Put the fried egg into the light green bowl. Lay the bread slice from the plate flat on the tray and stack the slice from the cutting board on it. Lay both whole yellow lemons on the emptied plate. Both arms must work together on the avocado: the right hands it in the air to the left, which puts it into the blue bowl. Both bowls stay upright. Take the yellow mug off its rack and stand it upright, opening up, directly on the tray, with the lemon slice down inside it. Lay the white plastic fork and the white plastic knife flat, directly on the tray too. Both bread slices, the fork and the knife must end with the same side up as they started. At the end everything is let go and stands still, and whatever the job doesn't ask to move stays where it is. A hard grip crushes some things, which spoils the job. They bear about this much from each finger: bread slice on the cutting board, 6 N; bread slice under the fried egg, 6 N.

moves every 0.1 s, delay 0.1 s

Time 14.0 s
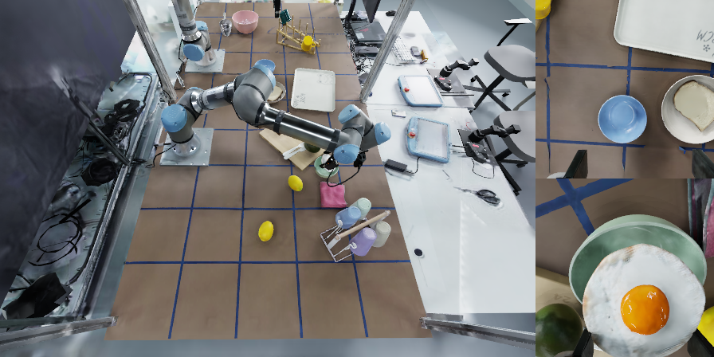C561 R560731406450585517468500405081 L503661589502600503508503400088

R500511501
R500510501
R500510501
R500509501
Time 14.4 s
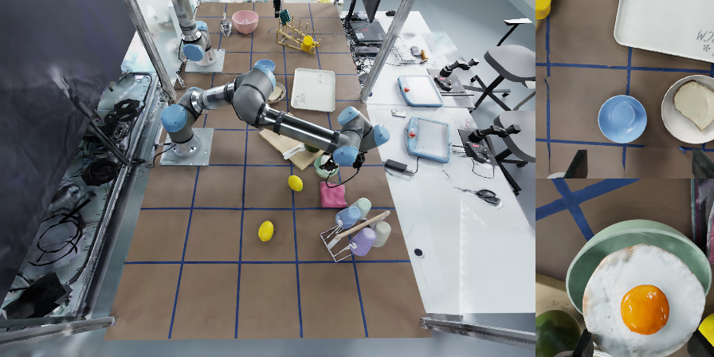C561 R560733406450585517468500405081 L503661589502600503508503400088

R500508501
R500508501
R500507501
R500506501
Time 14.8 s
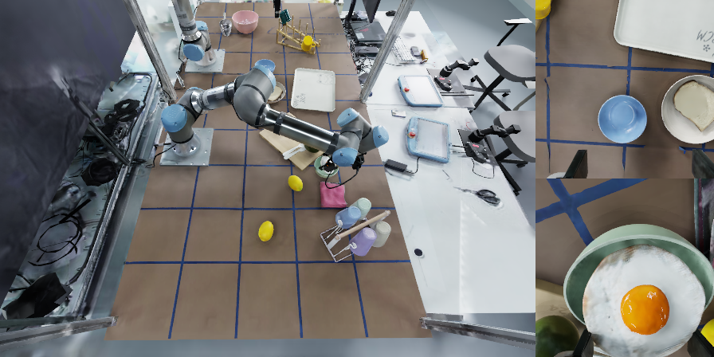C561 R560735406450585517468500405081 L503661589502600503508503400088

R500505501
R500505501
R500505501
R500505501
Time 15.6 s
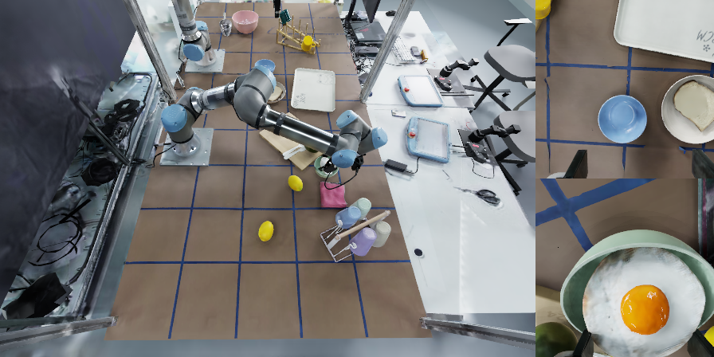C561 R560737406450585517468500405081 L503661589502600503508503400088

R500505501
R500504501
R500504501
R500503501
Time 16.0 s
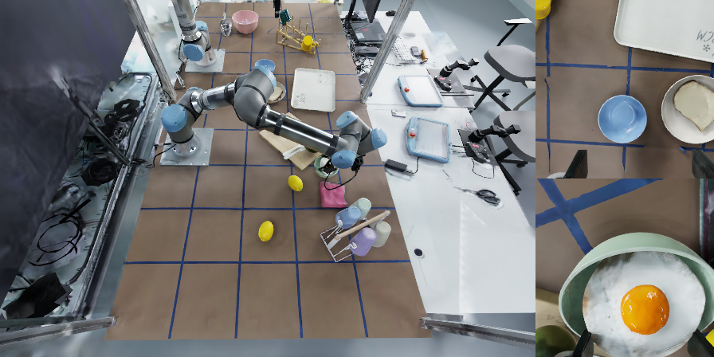C561 R560738406450585517468500405081 L503661589502600503508503400088

R500502501
hold
hold
hold
R500500501500500500514
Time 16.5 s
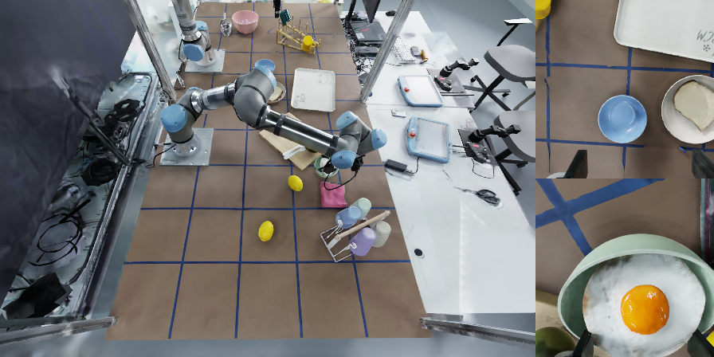C561 R560739406450585517468500405081 L503661589502600503508503400088

R500499501500500500508
R500492500500500500508
R500486500500500500508
R500480500500500500506
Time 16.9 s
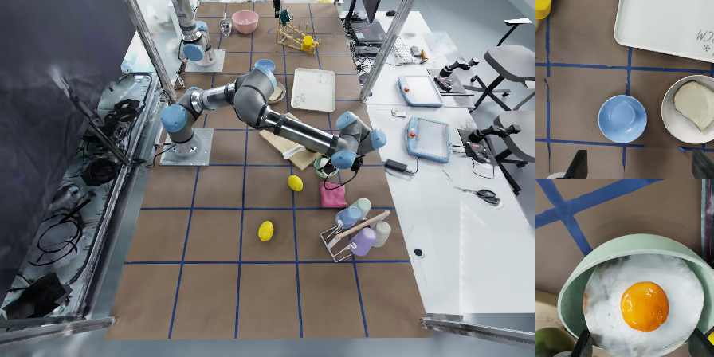C561 R560739406449585517468500405085 L503661589502600503508503400088

R501476500
R501473500
R501474500
R501473500
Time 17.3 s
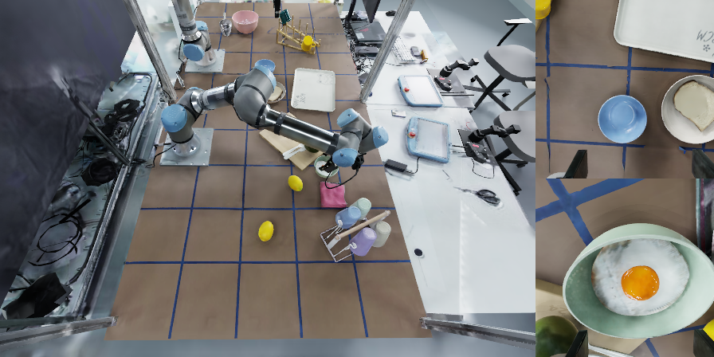C561 R560735406449584517468500405088 L503661589502600503508503400088

R501473500
R501472500
R501471500
R501471500
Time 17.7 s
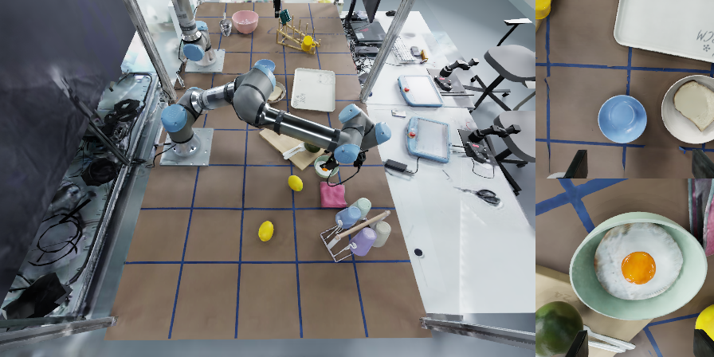C561 R560729406449584517468500405088 L503661589502600503508503400088

R501472500
R501478500
R501483500
R501489500
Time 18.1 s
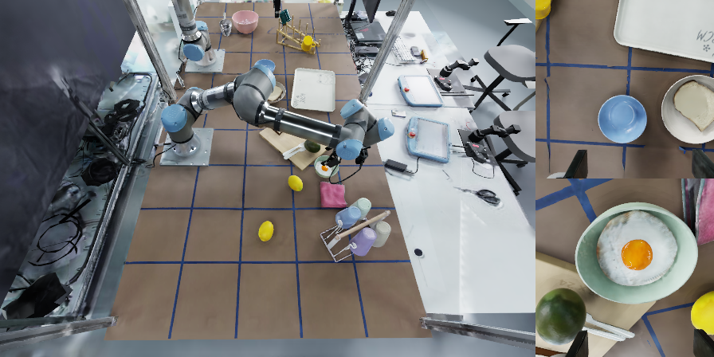C561 R560724406449584517468500405088 L503661589502600503508503400088

R501492500
R501494500
R501495500
R500496500
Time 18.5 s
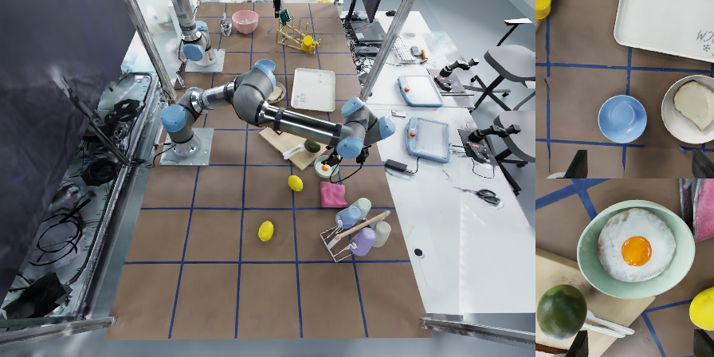C561 R560722406449584517468500405088 L503661589502600503508503400088

R500497500
R500497500
R500497500
R500497500
R501497500
R501497500
R501497500
R501497500
R501497500
R500497500
R501498506501499499500
R504501523503495497500
R507504550506489495500
R508510583510481492500
R505514616513473489500
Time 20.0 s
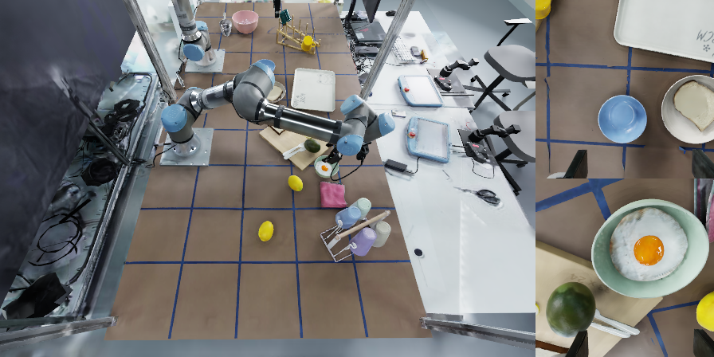C561 R561722411450585517472502404088 L503661589502600503508503400088

R498518646517466486500
R495514621514472489500
R483516638516468488500
R484512601512477491500
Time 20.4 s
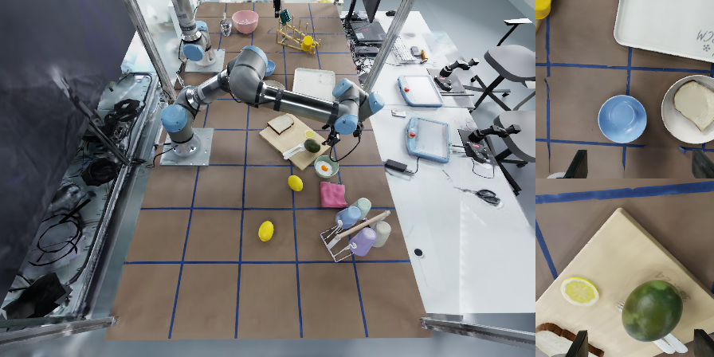C561 R561726441455588516496516401088 L503661589502600503508503400088

R471515622515471489500
R454517641518466487500
R459514617515471490500
R442515632518466488500
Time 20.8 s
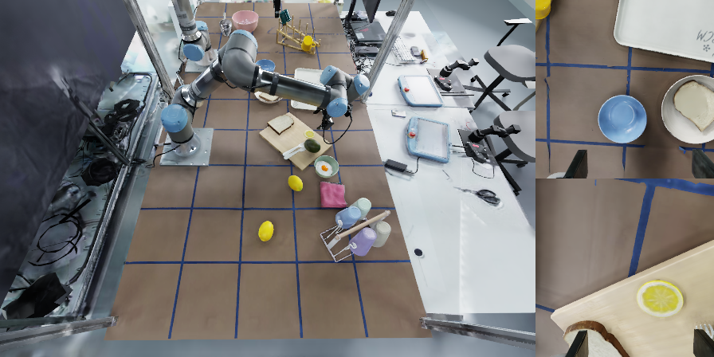C561 R555729470459590517521527406088 L503661589502600503508503400088

R453511596513475492500
R437513607515471490500
R423513612517468490500
R435511590514474492500
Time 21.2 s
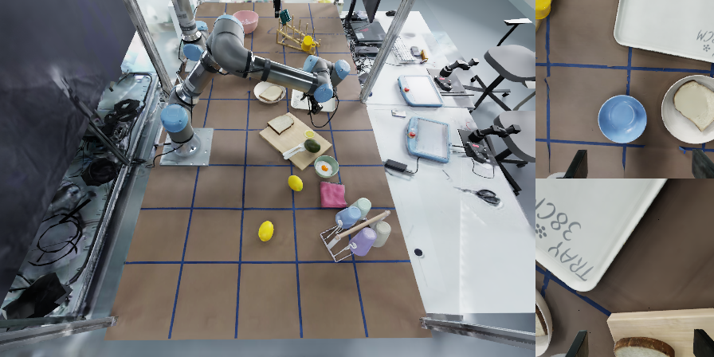C561 R545732494462591518542535416088 L503661589502600503508503400088

R425511591515472491500
R424510583514473492500
R425509574513475492500
R437507558511480494500
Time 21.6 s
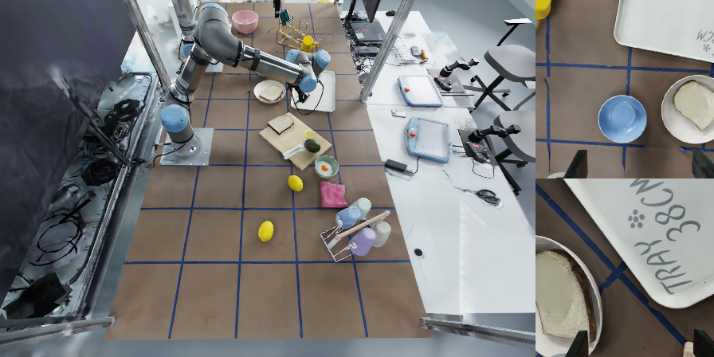C561 R525735520464591521565541436088 L503661589502600503508503400088

R456505538507486496500
R473503522504492498500
R485502511502495499500
R493501505
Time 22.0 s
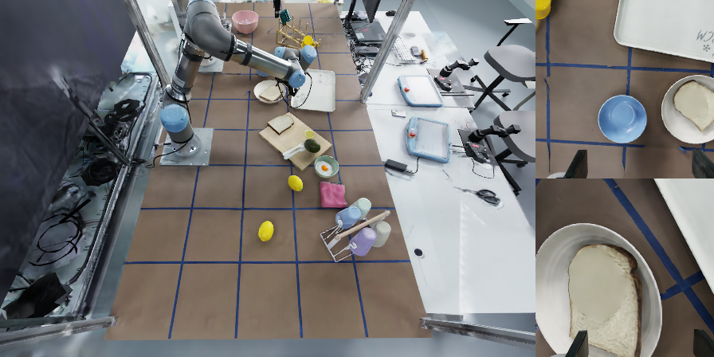C561 R513736531465591523574542448088 L503661589502600503508503400088

R496501502
R498500501
hold
hold
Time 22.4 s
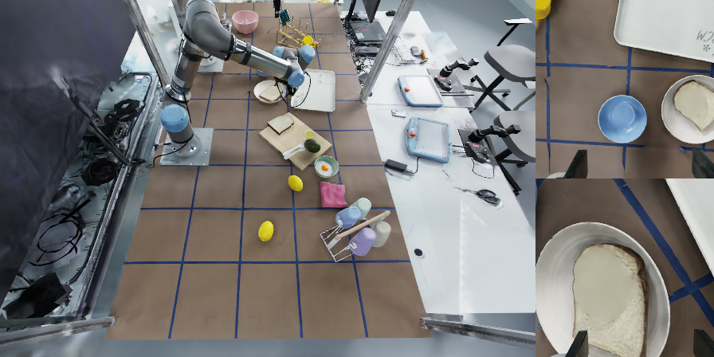C561 R512737531464591523575542450088 L503661589502600503508503400088

hold
L501502499
L504509496499498499500
L509519491499495498500
L514533484498491496500
L517547478497487494500
L519560471495483493500
L519571465494480492500
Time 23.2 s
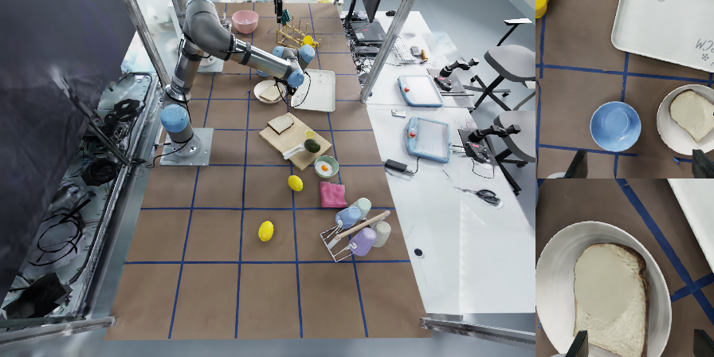C561 R512737531464591523575542450088 L506668586505600502515501401088

L516580460492478491500
L511587456491476491500
L504591453489474490500
L496593451488473490500
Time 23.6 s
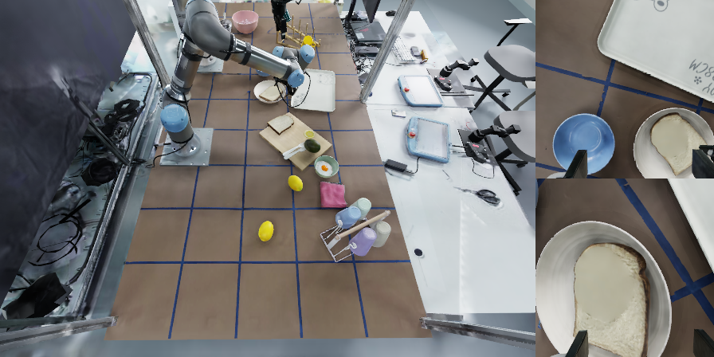C561 R511737531464591523575542450088 L511686577512599498532494405088

L487593451487473491500
L477590451485473492500
L468586454484473493500
L461579457484474493500
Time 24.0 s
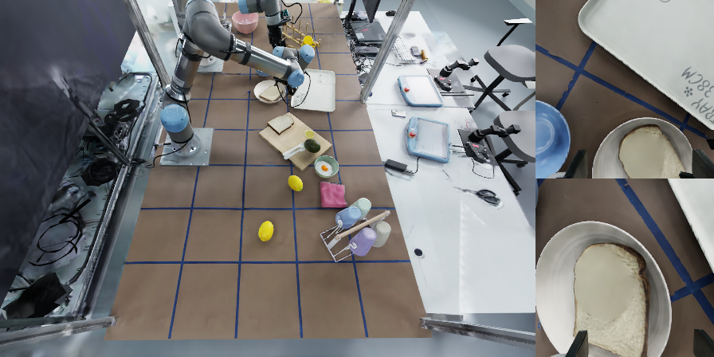C561 R512737531464591523575542450088 L509708565522597492551481416088

L455571461484475494500
L451562466484477495500
L450553471484479496500
L451544476485482497500
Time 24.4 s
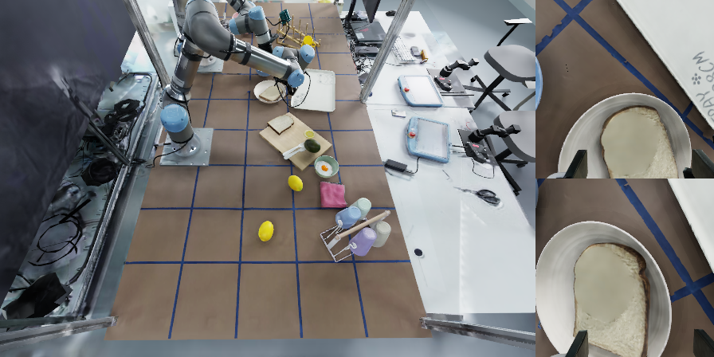C561 R512737531464591523575542450088 L499726556530594484566468432088

L456535480487485498500
L462526485490488499500
L472518490493491500500
L481511494495494500500
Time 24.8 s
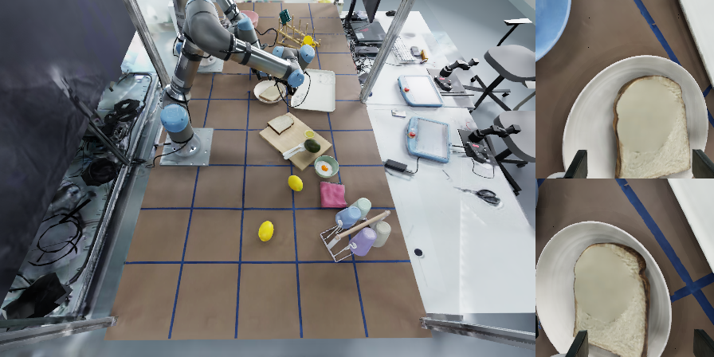C561 R512737531464591523575542450088 L489735550534591478573459445088

L489507496497497500500
L494504498
L497502499
L498501499
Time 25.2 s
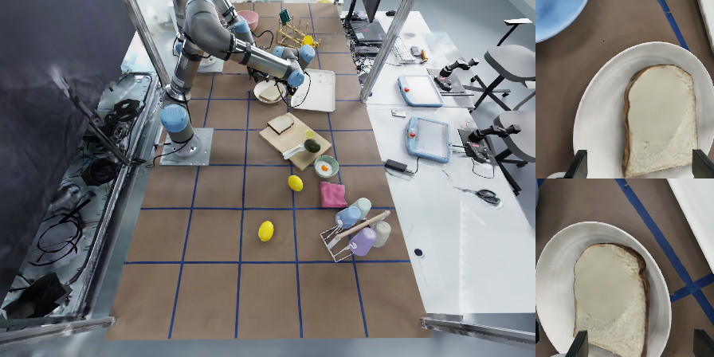C561 R512737531464591523575542450088 L486737549535591477575458449088

hold
hold
hold
R496505503500500500460 L503505498500499500460
R493509505500500500460 L506510496500499500460
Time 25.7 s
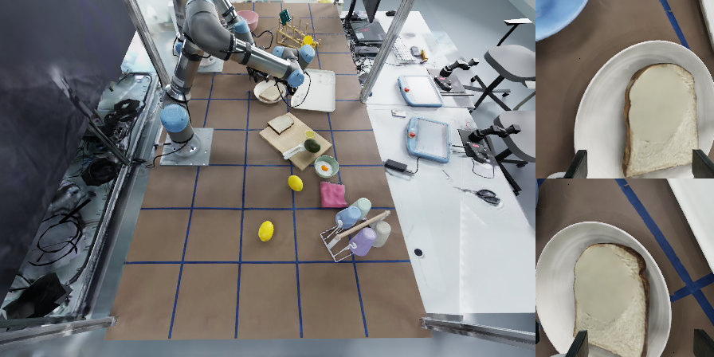C561 R512737531464591523575542450088 L485737549535591476575458450088

R490513508500500500460 L509514494500499500460
R488518508 L511517494
R488521508500500500464 L511519494500500500460
R491518506500500500479 L509516495500500500472
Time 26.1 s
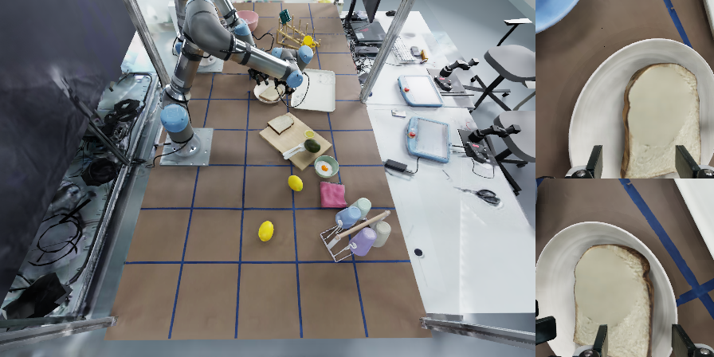C561 R510739533465591523576542450053 L487740548535591477576458450057

R492519505500500500489 L508517496500500500486
R493519504500500500489 L507517496500500500488
R494518503 L506516497500500500492
R494517503 L505515497
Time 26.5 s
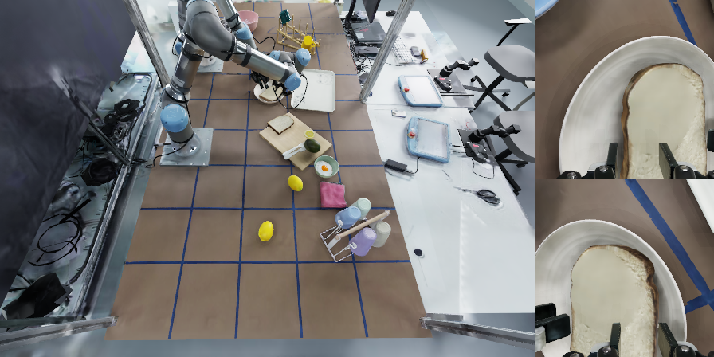C561 R508743534465591523576542450036 L489744547535591477576458450038

R495515502 L504513498
R496512502 L503511498
R496509502 L503508498
R495507502 L504505498
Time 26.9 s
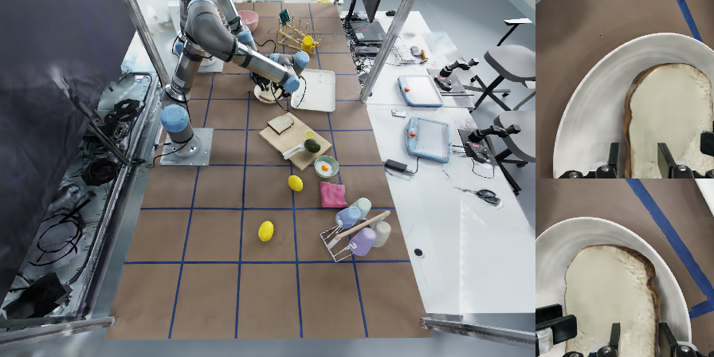C561 R507746535465591523576542450037 L489747546535591477576458450036

R495505503 L504503498
R494503503 L505501497
R494502503 L505501497
R494502503 L505500497
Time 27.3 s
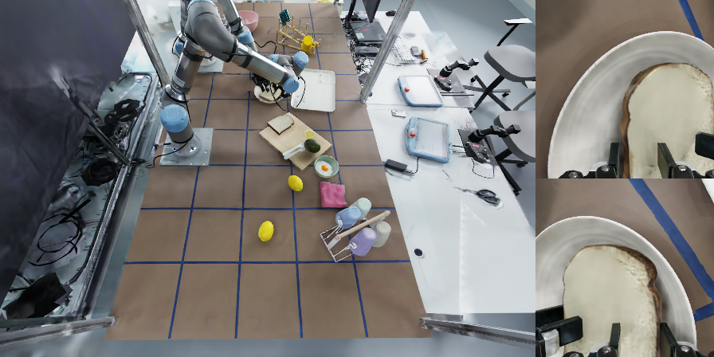C561 R506747535465591523576542450037 L490748546535591477576458450036

R495500502 L504499498
R497499502 L502499499
R498496501 L502496500
R499493501 L501493500
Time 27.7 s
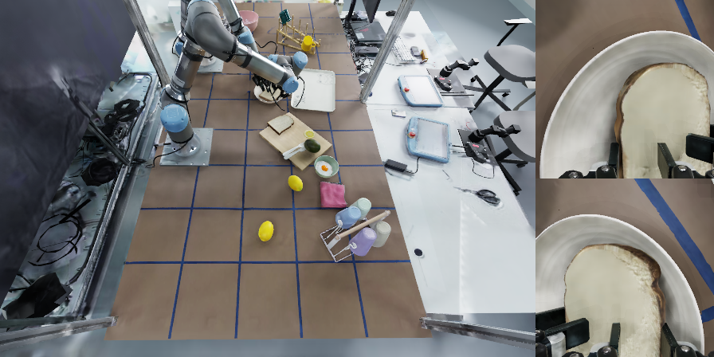C561 R506748536465591523576542450037 L491748545535591477576458450036

R499488501 L501488500
R499483501 L501483500
R500479501 L501479500
R500476500 L501477500
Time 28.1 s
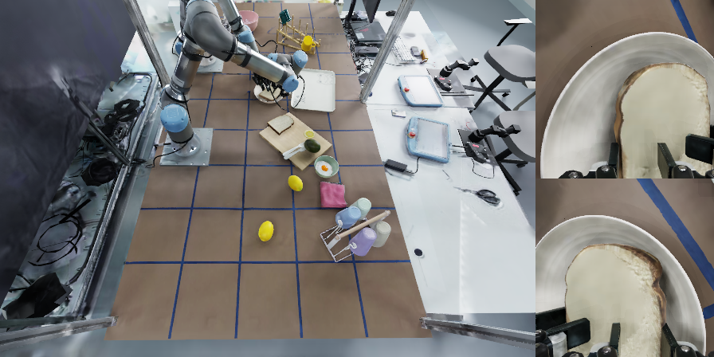C561 R505746536465591523576542450037 L491747545535591477576458450036

R500475500 L501475500
R500474500 L501474500
R500477500 L501477500
R500482500 L501483500
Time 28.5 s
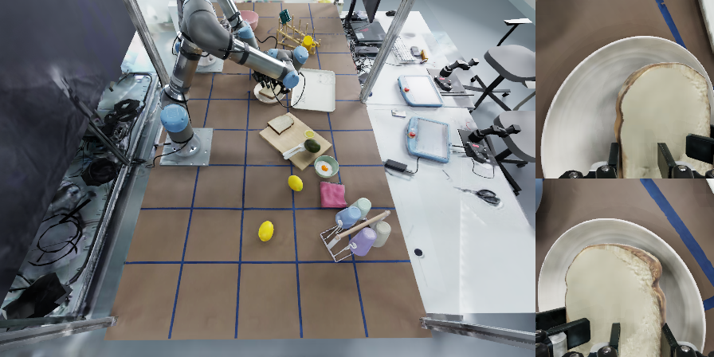C561 R505740536465591523576542450037 L491741545535591477576458450036

R500488500 L501488500
R500493501 L501493500
R500496501 L501496500
R500497501 L501497500
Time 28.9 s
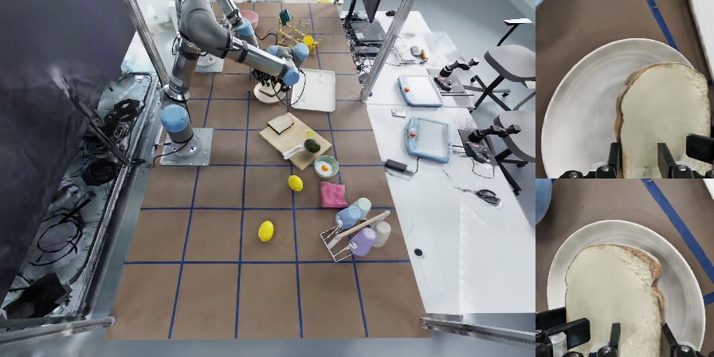C561 R505737536465591523576542450037 L491738545535591477576458450036

R499498501 L501498500
R499498500 L501498500
hold
hold
hold
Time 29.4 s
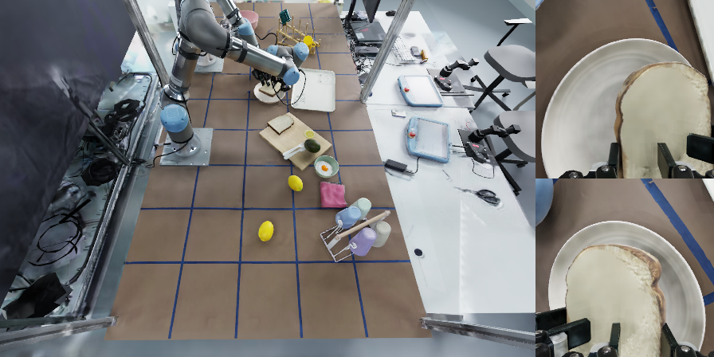C561 R505737536465591523576542450037 L491737545535591477576458450036

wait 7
R506500501500502500500 L506501502500502500500
R511500502500504500500 L512501503500503500500
R516500503500505500500 L517501505500505500500
R520501503500507500500 L521501506500507500500
R520502503500507500500 L521501506500507500500
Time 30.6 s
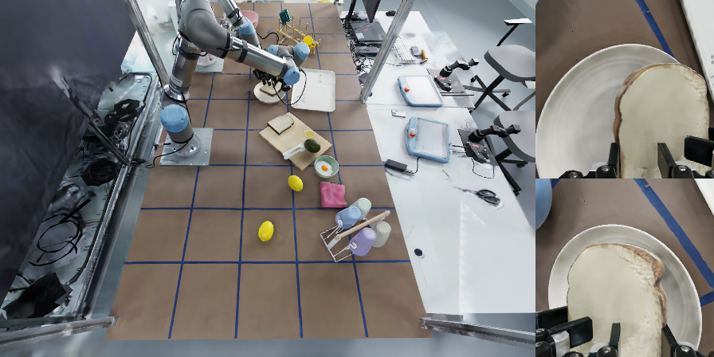C561 R506736536465591524575542449037 L493737546535591476575458449036

R521502503500507500500 L522501506500507500500
R521502504500507500500 L522501506500507500500
R522501504500508500500 L523501507500508500500
R522501504500508500500 L524501507500508500500
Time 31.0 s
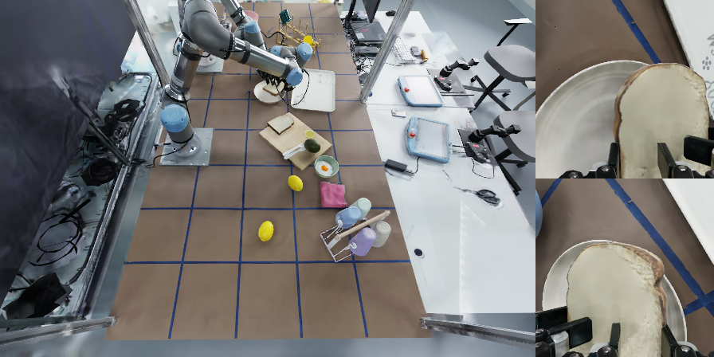C561 R511736537467591526571542444037 L499737547534591474571457444036

R522501503500508500500 L523501507500508500500
R522501503500508500500 L523501507500508500500
R522502503500508500500 L523501506500507500500
R522502504500508500500 L523501506500507500500
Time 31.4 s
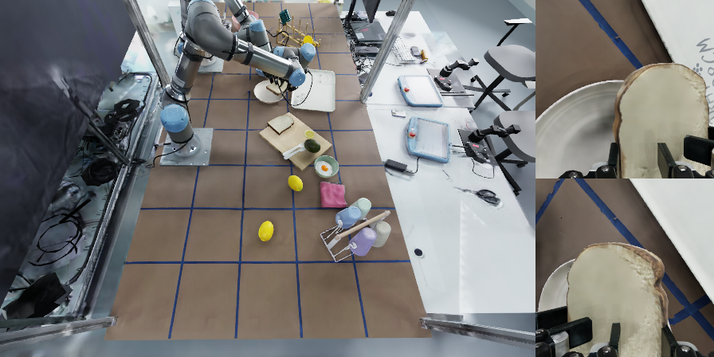C561 R516736538469591528568542440037 L504737549532590472567457440036

R522502504500508500500 L524501506500508500500
R521502504500507500500 L523501506500508500500
R521501504500507500500 L523501506500508501500
R521501504500507500500 L523501507500508501500
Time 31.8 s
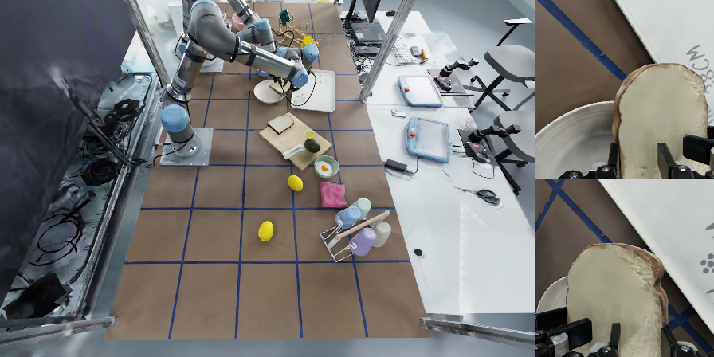C561 R521736539470591530564542435037 L510737550530590470563457436036

R522501504500508500500 L523501507500507501500
R522502504500508500500 L524501507500507500500
R522502503500508500500 L523501506500507500500
R522502503500508500500 L523501506500508500500
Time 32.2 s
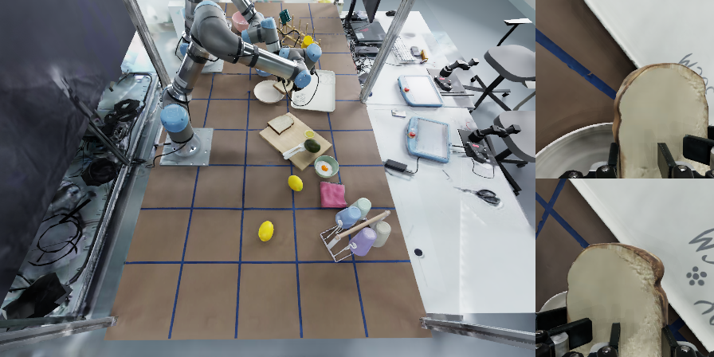C561 R526736540472591532560542432037 L515737552528591468560458432036

R521502503500508500500 L523501506500508500500
R521502504500508500500 L524501506500508500500
R522502504500508500500 L524501506500508500500
R521501504500508500500 L523501506500507500500
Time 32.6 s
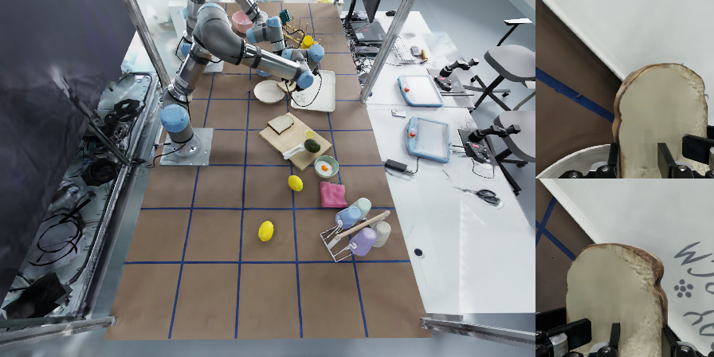C561 R531737540474591533555542428037 L521737554526591466555458428036

R522501504500508500500 L523501506500507500500
R522501504500507500500 L523501506500507500500
R522502504500507500500 L524501506500508500500
R522502504500508500500 L524502506500508500500
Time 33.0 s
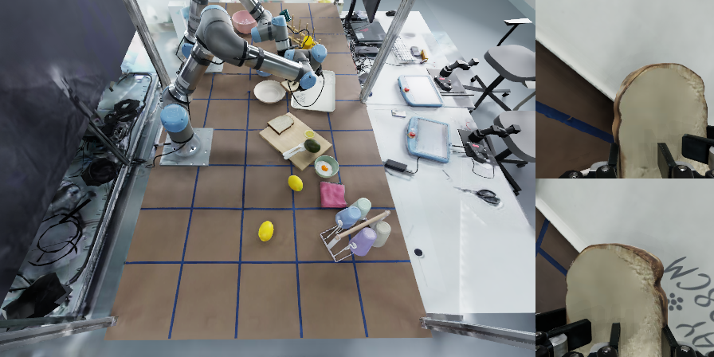C561 R536737541477591535551542425037 L526737555524591465551458425036

R521502504500508500500 L524502506500508501500
R521502504500508500500 L524502506500508501500
R521502504500508500500 L523501506500508501500
R521502504500508500500 L523501506500508500500
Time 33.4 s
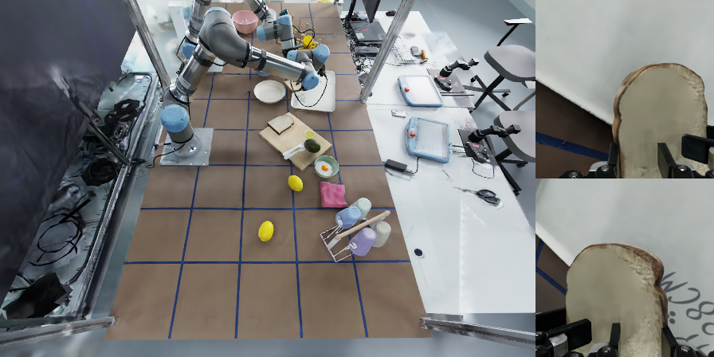C561 R541737542479591536546542422037 L532737557522591464546458422036

R522502504500508500500 L524501506500508500500
R521502504500507500500 L524501506500507500500
R522502504500507500500 L524501506500507500500
R521502504500507500500 L524501506500507500500
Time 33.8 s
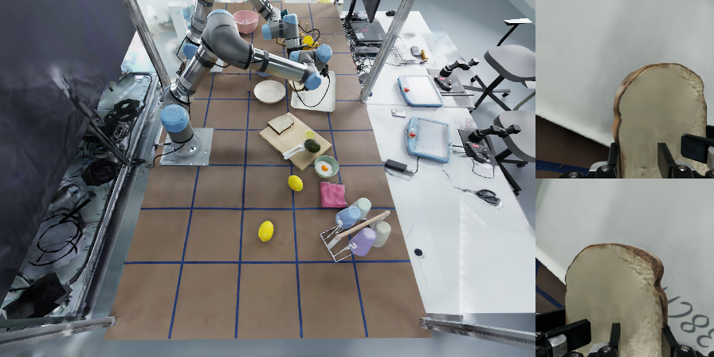C561 R545737543481591537541542419037 L538737558519591462541458419036

R522502504500508500500 L524502506500508500500
R521501505500508500500 L524502506500508500500
R521501505500508500500 L523502506500508500500
R521501505500508500500 L523502506500508501500
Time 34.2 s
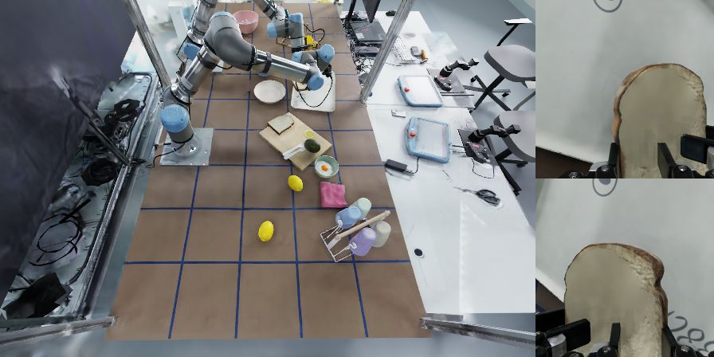C561 R550737544483591538536542416037 L544737560517591461535458416036

R522502504500508500500 L523501505500507501500
R522502504500508500500 L524501505499507501500
R522502504501508500500 L524501505499507500500
R521502504501508500500 L524501505499508500500
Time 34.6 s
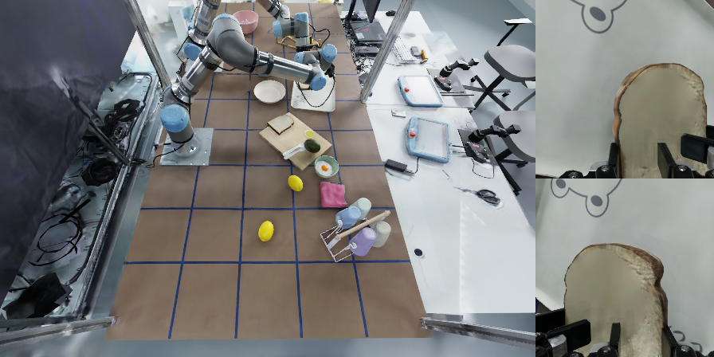C561 R554737545486591539531542415037 L549737561515591461531458415036

R521503505500508500500 L524503506500508500500
R521505505500508500500 L523505505500508500500
R521506505500508500500 L523507505500508500500
R520508505500508500500 L523508505500508500500
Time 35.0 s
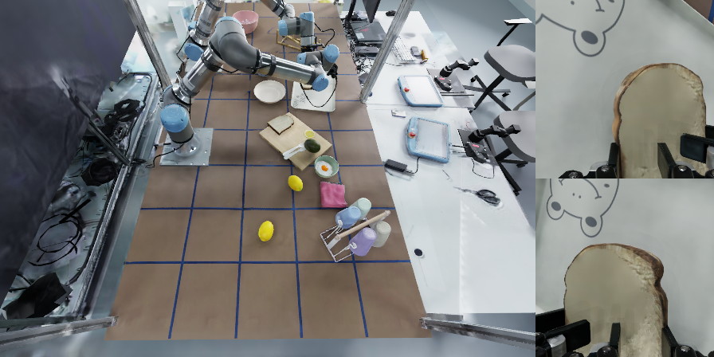C561 R560737547489591541525542413037 L555737562512591459525458413036

R519508504500508500500 L522508505500508500500
R515513503500506500500 L517512504500506500500
R512517502500504500500 L513516503500504500500
R509521501 L508521502
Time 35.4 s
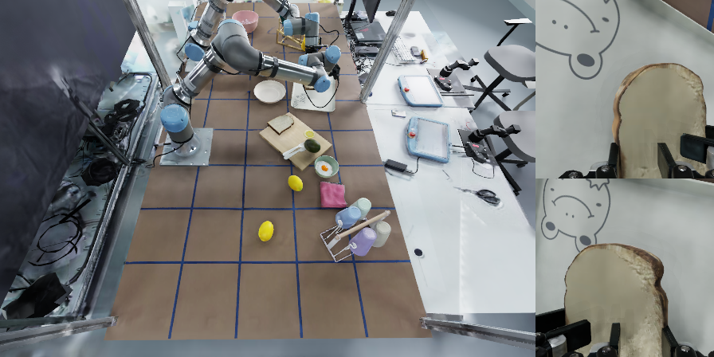C561 R564738548491591541520542412037 L560738563510591459520458411036

R507524501 L506524501
R505521501 L504521501
R503520500 L503520500
R502519500 L501518500
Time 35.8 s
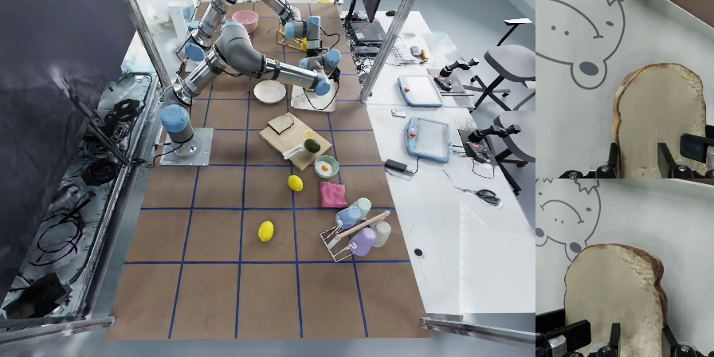C561 R566743548492591541518542411037 L562743564509591459518458411036

R502516500 L501516500
R501515500 L500514500
R500512499 L499511501
R500509498 L499508502
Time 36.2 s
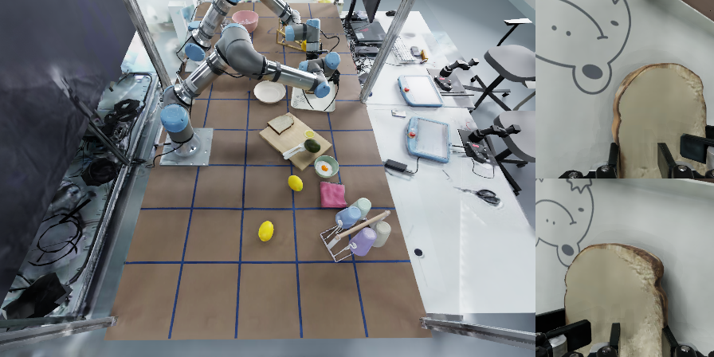C561 R566747548492591542518542411037 L562747564509591459518458411036

R501506497 L498506503
R501505495 L498504505
R502504493 L498503507
R502503491 L497502508
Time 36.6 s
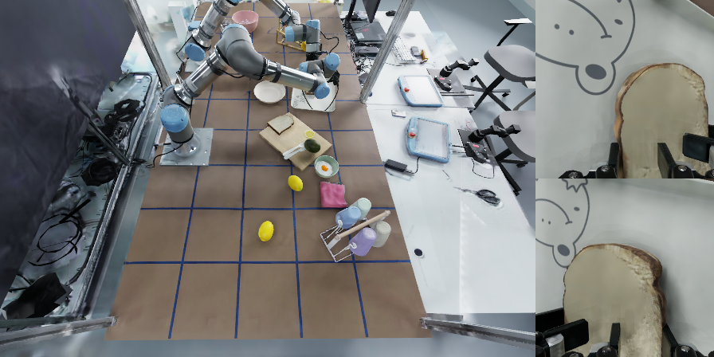C561 R566748548492591542518542411037 L562748565509591459518458411036

R502497492 L498496507
R501491494 L498489506
R501484495 L498483505
R501479495 L498479505
